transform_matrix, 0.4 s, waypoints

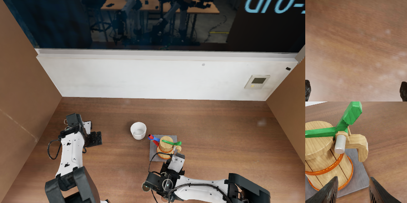R 247 -38 121, 86 -25 -44, -33 -94 -10, 32. L 316 402 144, 33 10 -94, 27 -96 0, 92. Camera -45 70 889, 66 1 -75, 3 -100 1
right matrix: 0.385 -0.329 0.862 0.247 -0.232 -0.939 -0.254 -0.038 0.893 -0.102 -0.437 0.121; gripper: 0.032
left matrix: 0.902 0.274 0.334 0.316 0.256 -0.962 0.097 0.402 0.347 -0.002 -0.938 0.144; gripper: 0.092

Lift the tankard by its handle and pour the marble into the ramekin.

right matrix: 0.259 -0.353 0.899 0.260 -0.117 -0.936 -0.333 -0.053 0.959 -0.019 -0.283 0.103; gripper: 0.033
left matrix: 0.902 0.274 0.333 0.316 0.257 -0.962 0.096 0.402 0.346 -0.001 -0.938 0.144; gripper: 0.093
